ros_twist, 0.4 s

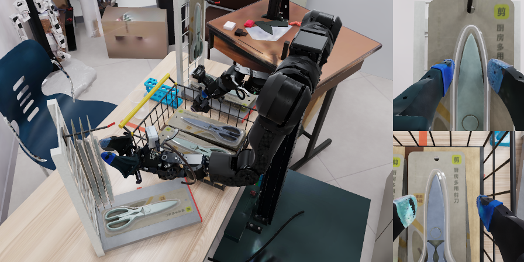R 322 -69 155, 62 1 -78, 2 -100 0, 61. L 348 366 343, 54 56 63, 72 -70 1, 34. Camera -96 742 965, 32 -62 -72, -89 -46 0

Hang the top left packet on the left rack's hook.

right_twist: {linear: {x: 0.001, y: 0.027, z: -0.026}, angular: {x: 0.00, y: 0.00, z: -0.01}}
right_gripper: {position: 0.062}
left_twist: {linear: {x: 0.000, y: 0.000, z: 0.000}, angular: {x: 0.00, y: 0.00, z: 0.00}}
left_gripper: {position: 0.014}
